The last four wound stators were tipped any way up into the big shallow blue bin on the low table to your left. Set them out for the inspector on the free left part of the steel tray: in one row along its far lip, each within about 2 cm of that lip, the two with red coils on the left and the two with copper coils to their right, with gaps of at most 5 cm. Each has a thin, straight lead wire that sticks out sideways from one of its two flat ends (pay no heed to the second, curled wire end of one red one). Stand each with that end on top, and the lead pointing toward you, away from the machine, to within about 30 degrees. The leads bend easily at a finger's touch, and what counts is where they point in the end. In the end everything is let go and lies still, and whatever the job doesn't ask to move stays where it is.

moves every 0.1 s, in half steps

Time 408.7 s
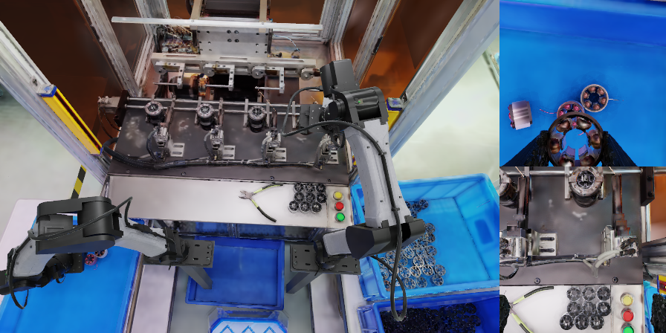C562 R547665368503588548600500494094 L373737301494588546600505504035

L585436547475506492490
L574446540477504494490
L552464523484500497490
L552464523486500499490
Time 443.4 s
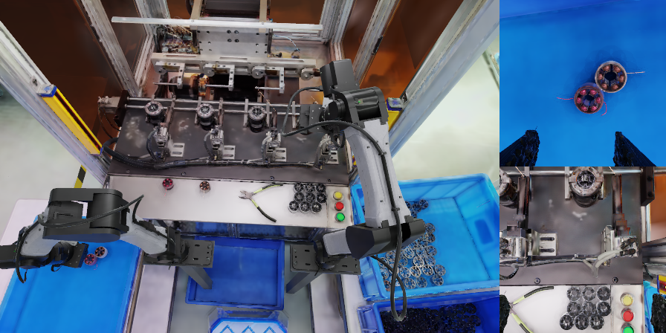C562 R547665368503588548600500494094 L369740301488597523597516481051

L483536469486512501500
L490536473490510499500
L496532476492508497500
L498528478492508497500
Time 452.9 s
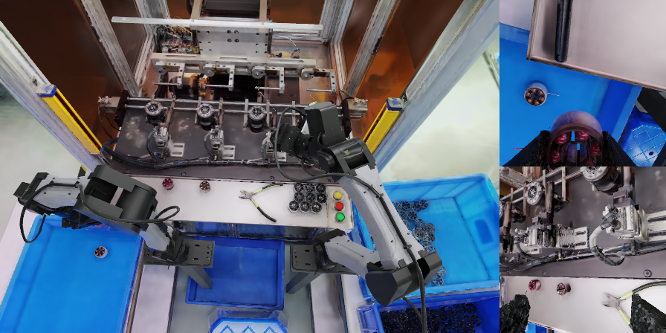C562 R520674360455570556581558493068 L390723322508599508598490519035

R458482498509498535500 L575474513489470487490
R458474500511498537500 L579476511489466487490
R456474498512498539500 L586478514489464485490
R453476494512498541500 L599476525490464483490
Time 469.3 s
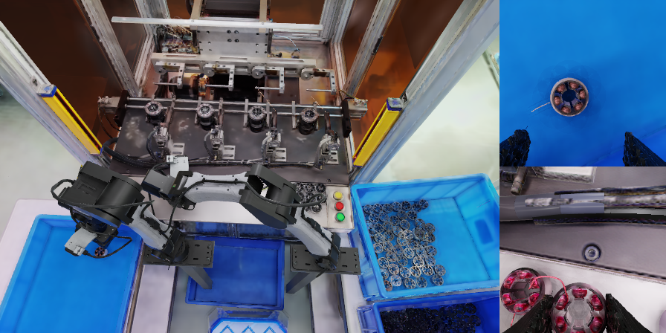C562 R443729357483579559598510514035 L377750311470591472412485545063

R541538508503504472490
R541536510504504474490
R543536510504504474490
R543536510502504474490
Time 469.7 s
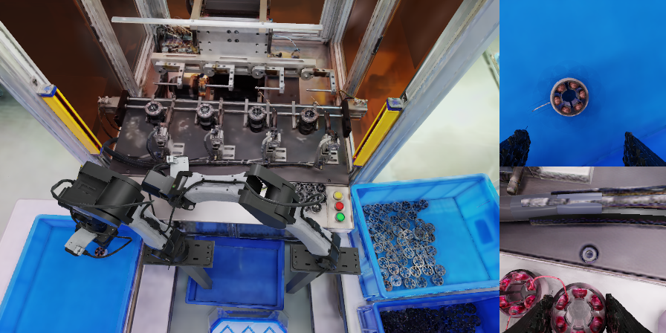C562 R444731357485578560599508513035 L377750311470591472412485545063

R539532507502502476490
R530522503500502480490
R520508504501500488490
R510500505499500494490
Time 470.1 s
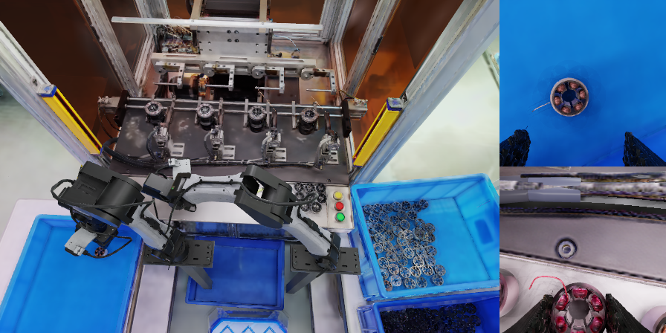C562 R447734357492579561599500513035 L377750311470591472412485545063

R506500503
hold
hold
hold
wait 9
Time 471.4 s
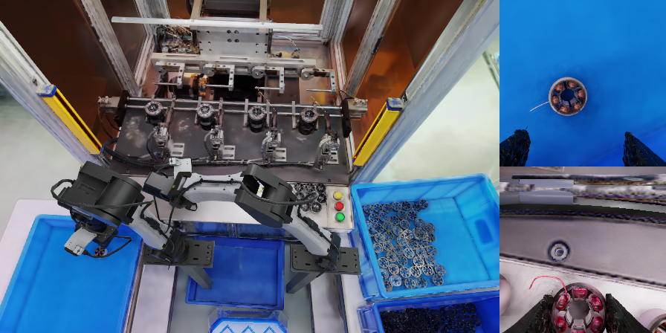C562 R448734358494579561599498513035 L377750312470591473412484545063

R498498498500500500519 L495522490497496492500
R498498498500500500519 L490542483495492484500
R500500498500500500514 L490558475492488481500
R504504498 L493560470492488481500
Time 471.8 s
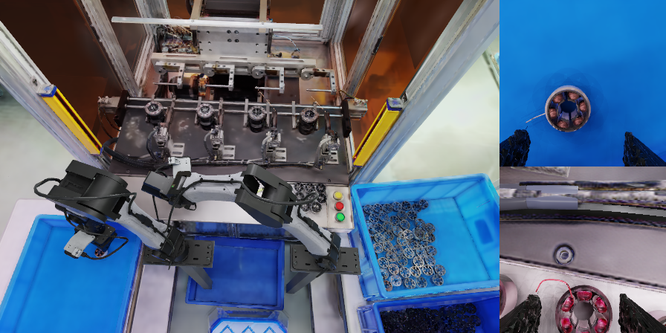C562 R448733358493579561599499513053 L375757310478593469410493542063

R503480488500498504500 L497552472495488484500
R502458482503496508500 L498544476495490486500
R504456482503498508500 L500528482497494492500
R506442479503496512500 L501514490498496496500
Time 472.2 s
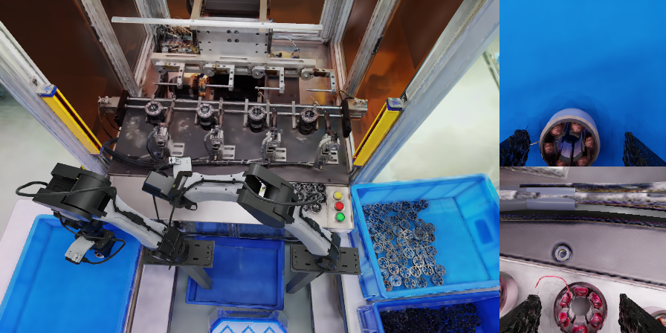C562 R448732358492579561599500513053 L374764307486593467408500539063

R504438478503496512500 L505504493
R508442477503496510500 L503502494
R504448480503496510500 L505502493
R508458481501496508500 L505502493
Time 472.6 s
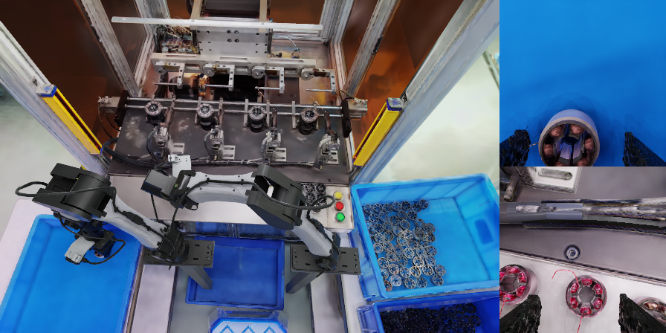C562 R448724356487577562599505515053 L374764307486593466408500538063

R508466481501498506500 L505502493
R509468483501498506500 L505502493
R506468481501496506500 L506502495
R508466481501496506500 L504500496
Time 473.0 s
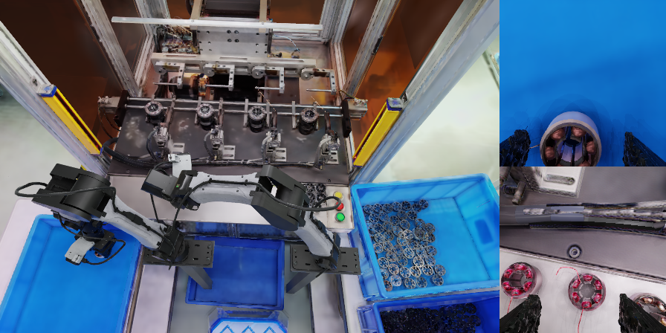C562 R448722355485577563599506515053 L374764306486593466408500538063

R509466483501498506500 L504500498
R509472485 L504500498
R509480485 L504500498
R509486487 L504500498
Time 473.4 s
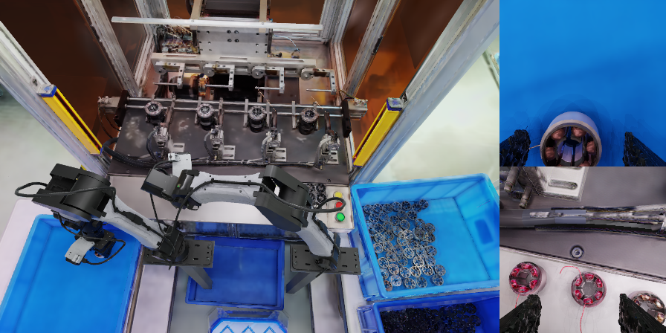C562 R448719354484576563598508516053 L374764306486593466408500538063

R509486487 L504500498
R509486489 L504500498
R509486489 L504500498
R505486491 L504500498
R501490494 L504500498
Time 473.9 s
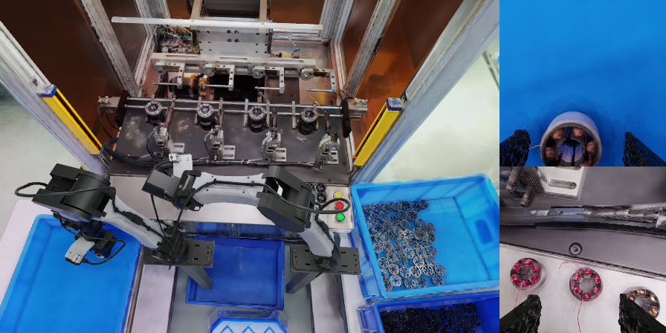C562 R449717353483576563598508517053 L374764306486593466408500538063

R502498496 L504500498
R502504498 L504500498
R502504500 L504500498
L504500498
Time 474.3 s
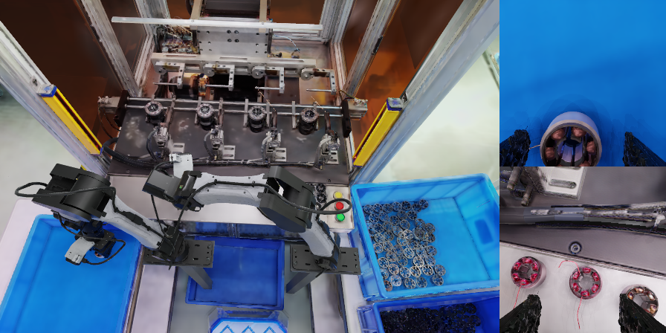C562 R449717353483576563598508516053 L374764306486593466407500538063

L504500498
L504500498
L504500498
L504500498
L504500498
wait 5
L500500500500500500462
L500500500500500500462
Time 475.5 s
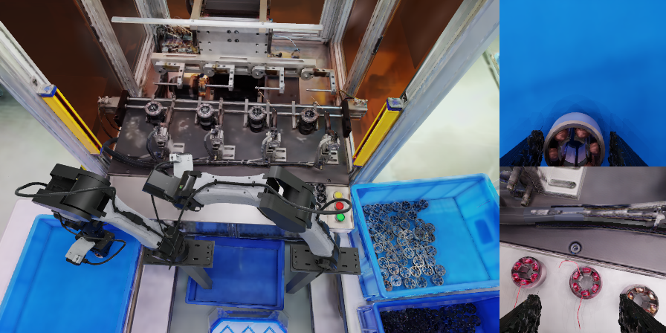C562 R449717353483576563598509516053 L374764306487593466407501538045

L500500500500500500480
L500500500500500500490
L500500500500500500490
L498500500500500500490
R504488500499500510515 L498470502505502506490
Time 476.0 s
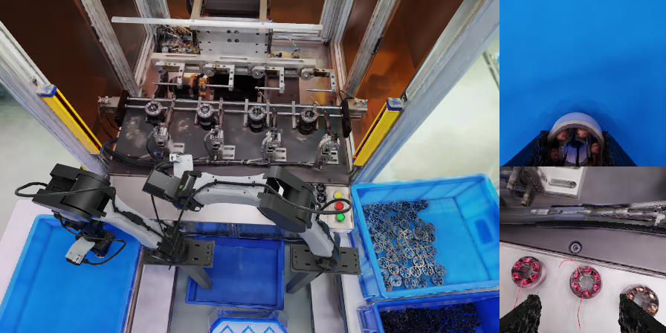C562 R449717353483576563598509516053 L375764306487593466407501538035

R510476499498500520515 L498440504507502513490
R506476499498500520508 L498440504507502513490
R500462502499500528500 L495424510513506513490
R497460508497500534500 L501420516517512507490
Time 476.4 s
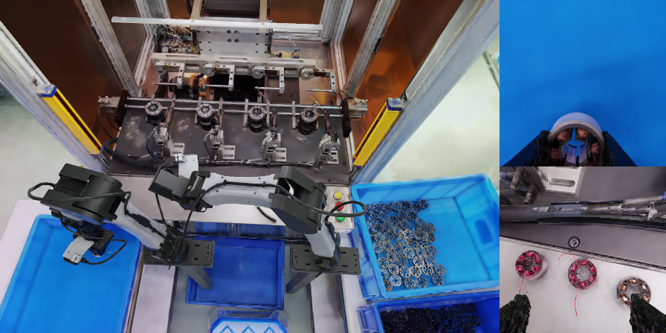C562 R452715351477576561597516517067 L376756306482593468407495538035

R507462507495500539500 L516410517520516500490
R499464508497500532500 L514428519518516498490
R493460507497500536500 L526434524519520492490
R490462505497500538500 L541436530521524486490
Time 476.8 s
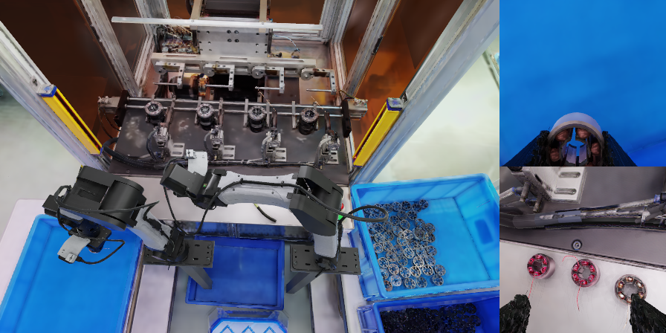C562 R455711351469574559595527516067 L378746306481594473409493541035

R502464504498500540500 L547422534525528486490
R497464506499500536500 L533430531523524492490
R493458507499500538500 L537434537525524490490
R493458507498498540500 L542436544525526488490
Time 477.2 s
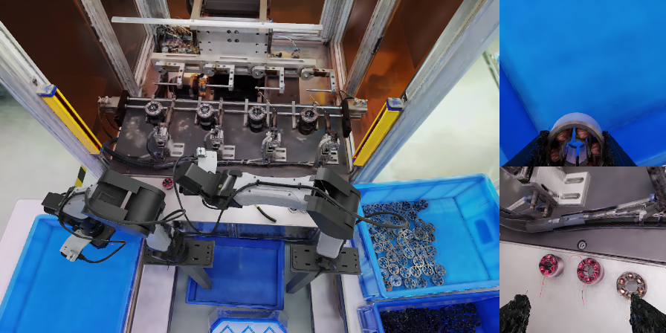C562 R458707350459571558591540515067 L386738308486597482412496548035

R501458506498498542500 L549424552529528487490
R497460508499500536500 L532432547526524494490
R493456507499498538500 L539436553525526492490
R492456505498498540500 L550440560527528490490
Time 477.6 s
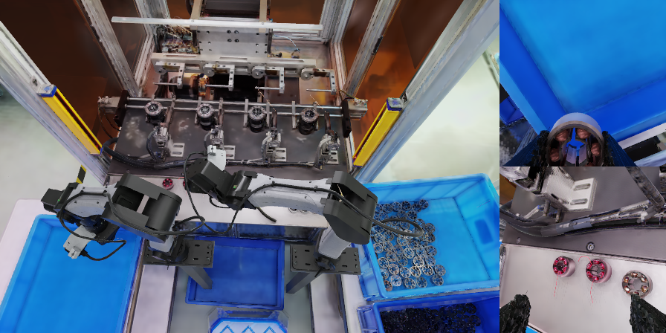C562 R461704350449565556584553514067 L394730312493599491416499555035

R502458504498498544500 L560434569529530489490
R497458506499498538500 L546440560528526494490
R494454505500498540500 L548444562527524492490
R494450505500496542500 L556446563527524490490
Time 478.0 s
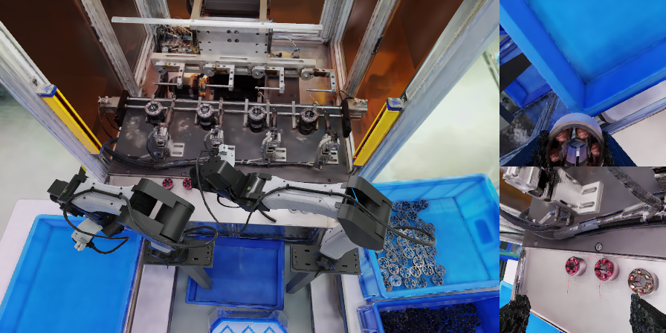C562 R464701350441559555575564512067 L403724317499600498422500562035

R502450504500496544500 L565440570531528487490
R496452504501498538500 L550446562529522491490
R494448505502496540500 L554446561529520489490
R498446502500496542500 L562446565529520487490
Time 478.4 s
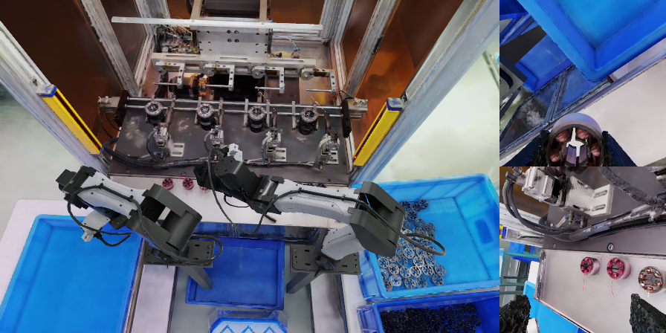C562 R467698350434553554567573511067 L410720322505600504428500569035

R508446501500496544500 L573440572533522487490
R502448502502496540500 L558446561529514491490
R500444500502496542500 L562446559529512487490
R502444500502496542500 L568446560531514485490
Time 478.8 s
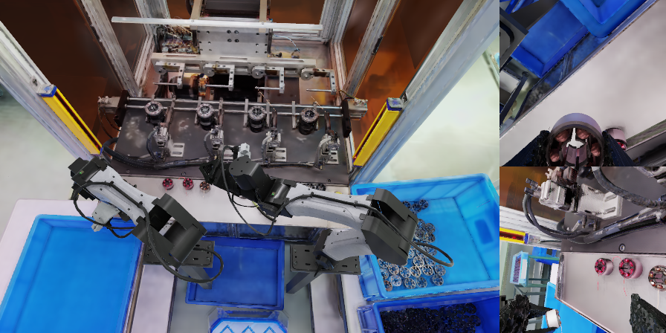C562 R470695350428544553556582508067 L419715329511599511435499576035

R510440499502496544500 L576440567533518483490
R504442500504496540500 L563444559531512485490
R504440500504494542500 L565442556531512483490
R508440499504494542500 L573438556530512479490
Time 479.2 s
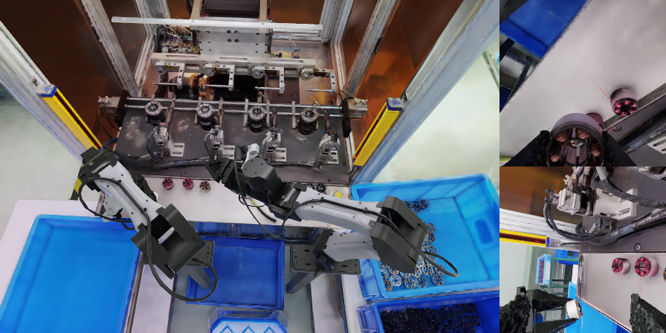C562 R474691349422533553543590506067 L429710335520597517442498582035

R516440499502494544500 L586432561532518477490
R510440497504494540500 L571438552530512481490
R510438495506494542500 L573436548530512477490
R514438495504494542500 L577432547530514475490
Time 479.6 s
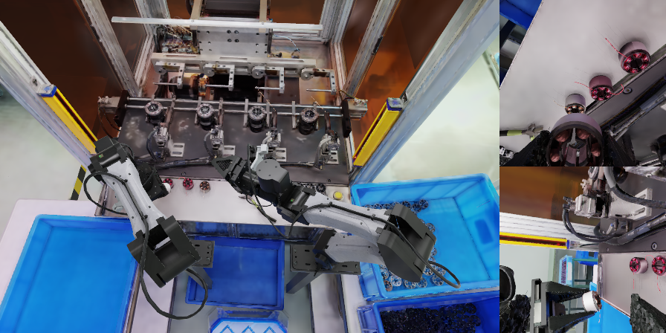C562 R478687349418524552531595504067 L438706340527594521448496585035

R522436494504494544500 L589422552532518473490
R516438497506494540500 L574430546530514475490
R516436495506494540500 L576426539530514473490
R519438492506494542500 L580420537530514471490
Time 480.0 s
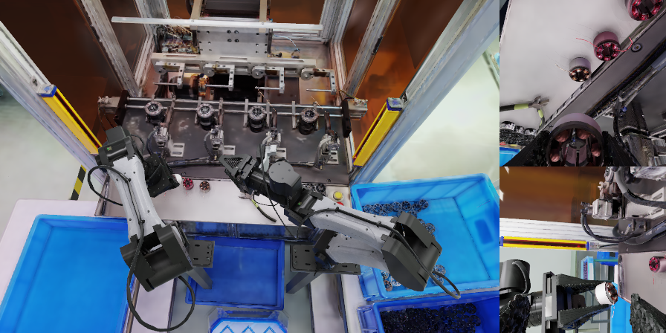C562 R482683349416512552515599501067 L448700345538589524455495589035

R529436491506494544500 L592410540531520469490
R521440492508494539500 L577418533528516471490
R523438492508494539500 L577416531527516469490
R527436490508492541500 L581412529527518467490
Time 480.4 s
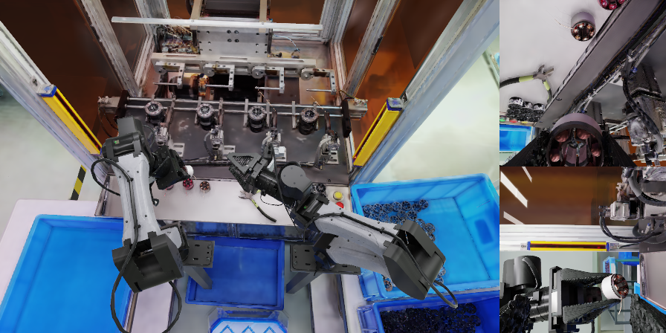C562 R487680349415501553501600499067 L457693348547584526462492592035

R537436489508494543500 L591402530529522465490
R527438488509494537500 L577412527525518470490
R525440484509492535500 L575410525523518468490
R527442484509492535500 L577408527523520466490
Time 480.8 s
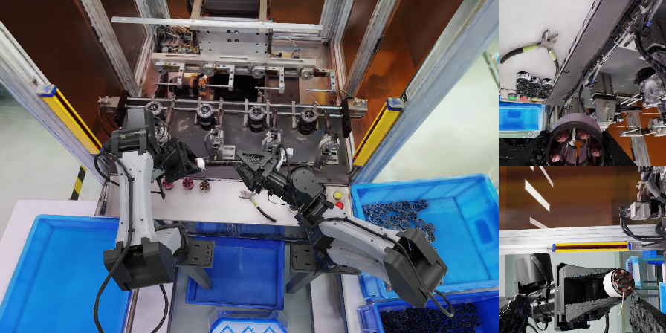C562 R492676349416490553487599497067 L466685350556579526469491595035

R531446485509492533500 L581402525525522466490
R527450484511492529500 L574406523525522466490
R517454484512492523500 L566412520523518468490
R509460483512492517500 L558420517523518470490
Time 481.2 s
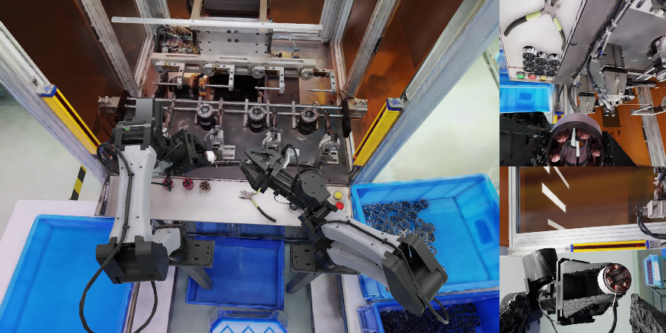C562 R495673349417483553477597497067 L473679351563574523474492596035

R503468486511494513500 L556424515524518472490
R503472488513496509500 L550426516524516474490
R503474490513496509500 L546430516524514476490
R503476490511496507500 L544432516524514476490
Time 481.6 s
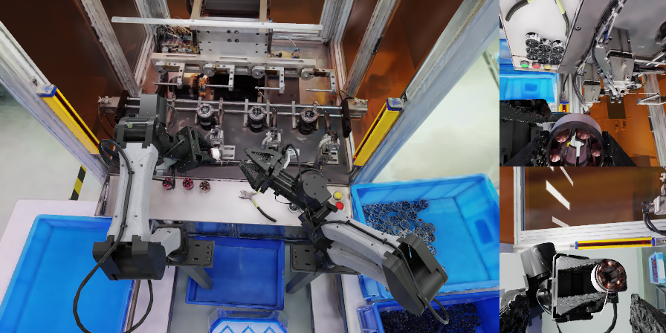C562 R495672348417480552475597497067 L477675351568571521478492597035

R503478492511498507500 L541432514524514476490
R502484496509498505500 L541432514524514476490
R502490498506500503500 L541432514524514478490
L537436513522514478490
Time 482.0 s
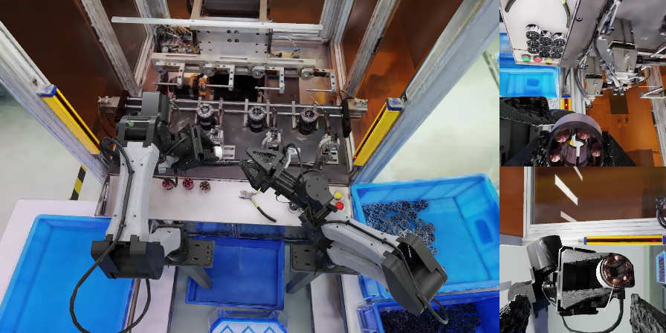C562 R496669347417475549472596501067 L479673351570569520479492597035

L533440513522512480490
R498506502 L529444511522512480490
R498506502 L529446511522512480490
R498506502 L529446509522512480490
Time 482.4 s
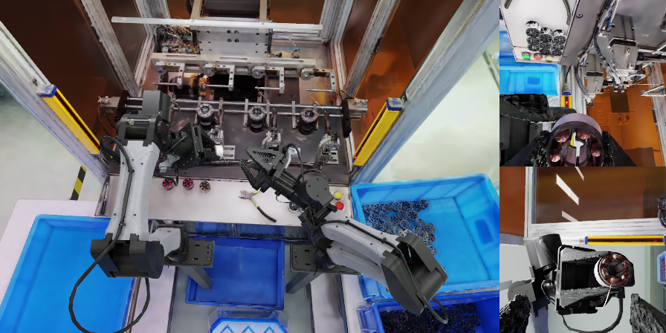C562 R496668347417474549471596502067 L480672351571568520480492598035

R498506502 L527448512522512482490
R498504502 L525454510521510484490
L518466504515508487490
L514478501509506489490
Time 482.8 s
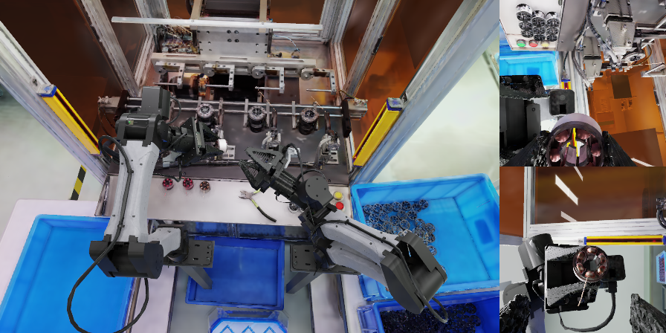C562 R496669347417475549471596501067 L482667353575562522483486597035

L508486499505504493490
L504492498
L500496498
hold
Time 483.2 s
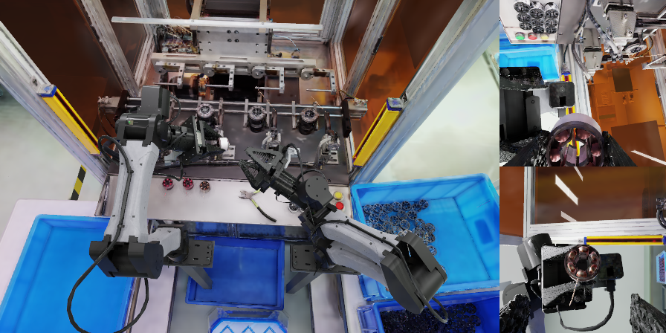C562 R496669347417475549471596501067 L483666353577560522483485597035

hold
hold
hold
hold
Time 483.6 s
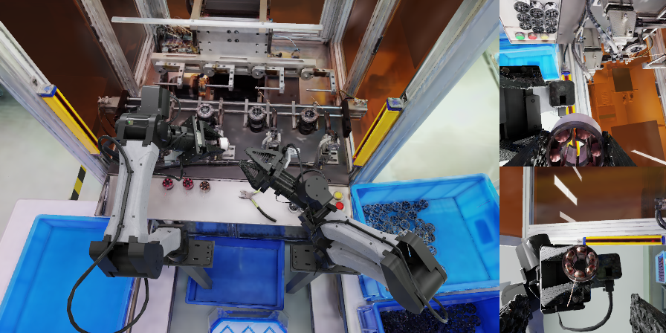C562 R496669347417475550472596501067 L483666353577560522483485597035

hold
hold
hold
hold
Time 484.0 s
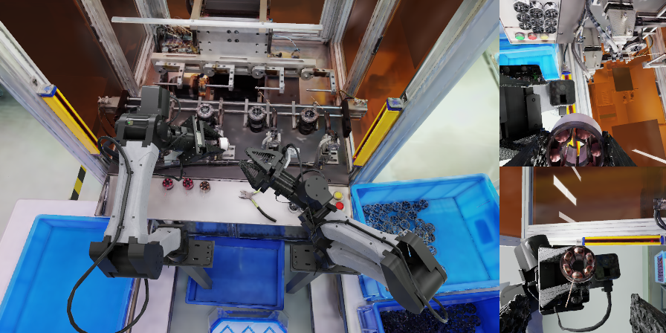C562 R496669347417476550472596501067 L483666353577559523484484597035

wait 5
R481488510498496500500
R465482517498494498500
R454474524498492498500
R457472518498492500500
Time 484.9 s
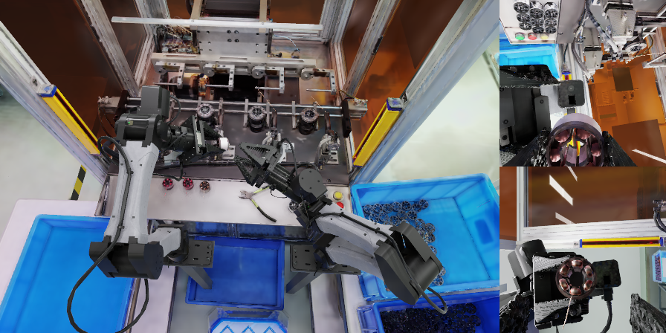C562 R491668350416478549474597499067 L483666353577559523484484597035

R465478511500494500500
R469484509498494500500
R471490511
R475492510
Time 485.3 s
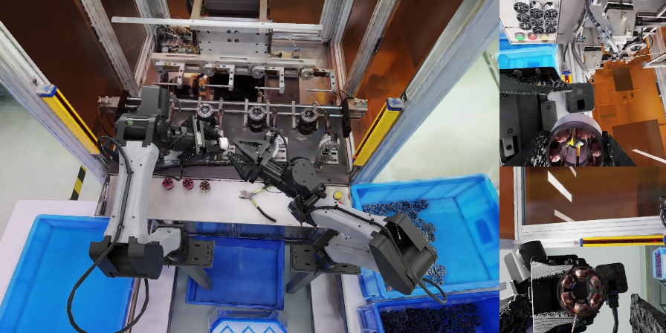C562 R487666352415478547474597498067 L483666353577559523484484597035

R477492508498496500500
R477490508
R477488508498496500500
R478488506
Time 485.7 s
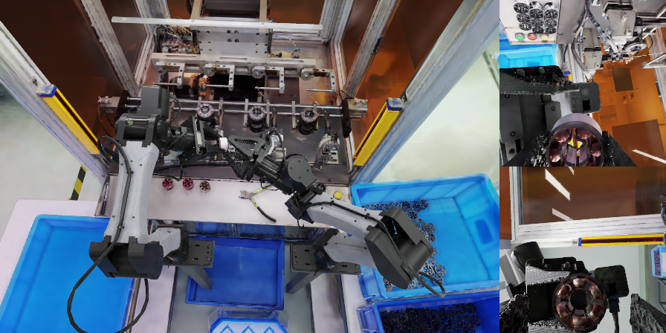C562 R485665353414479546475597497067 L483666353577560523484484597035

R484492505
R488498503
R492498503
R492496501
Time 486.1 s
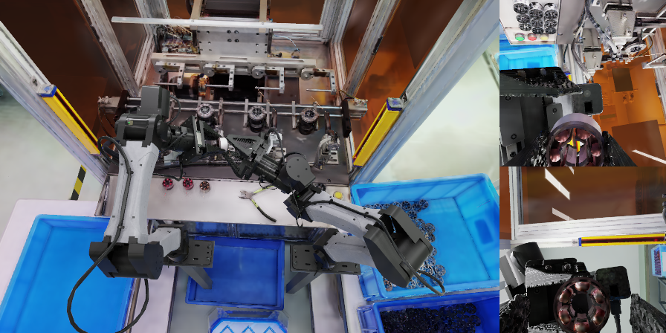C562 R484665353414479546475597497067 L483666353577560523484484597035

R492496501
R492496501
R494496503
R496498502
hold
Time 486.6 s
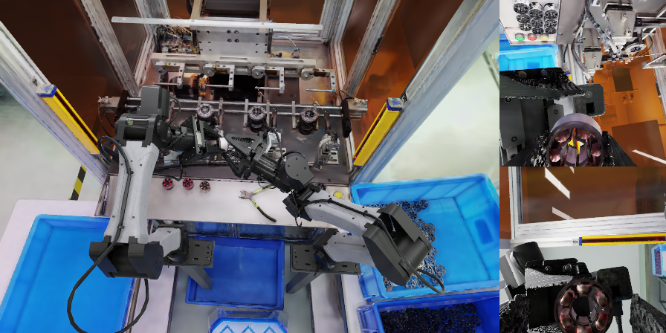C562 R483665353414479546475597497067 L483666353577560523484484597035

hold
hold
R500500500500498500460
R500500500500498500460
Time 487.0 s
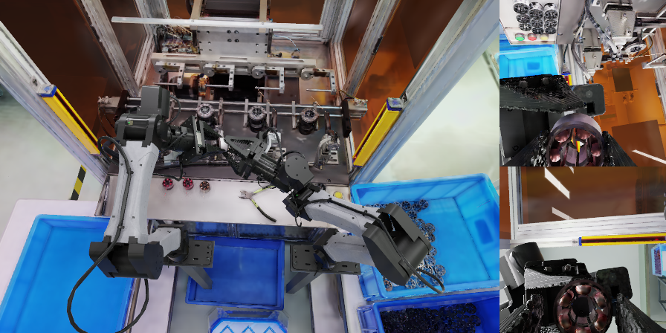C562 R483665354413480546475597496042 L483666353577560523484484597035

R500500500500498500475
R502496500500500502489
R502496500502500502489
R502496500502500502489
